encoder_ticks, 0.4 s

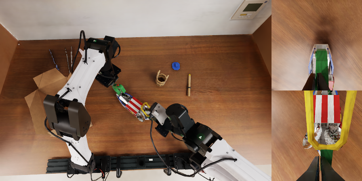R joints 40 53 31 -27 -9 -9, 189 -57 129, 39 52 -76, 79 -62 -3, 4. L joints -17 117 109 -86 4 -65, 359 135 147, -11 -5 -99, 74 -67 -5, 4. Camera 67 31 793, 36 -2 -93, -3 -100 0
2501,2651,2396,1735,1949,1949,4,1851,3378,3288,1072,2091,1313,4

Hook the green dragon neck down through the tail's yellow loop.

2521,2794,2457,1810,1985,1969,4,1822,3353,3256,1073,2171,1285,4
